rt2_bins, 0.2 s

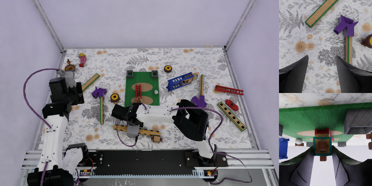R 254 33 55, 48 -7 -87, 12 99 -2, 31. L 269 339 172, 76 9 -64, 11 -99 -1, 53. Camera -169 11 944, 51 1 -86, 1 -100 -1

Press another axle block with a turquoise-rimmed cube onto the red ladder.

0 128 126 128 128 128 142 255 128 128 128 128 128 128 105
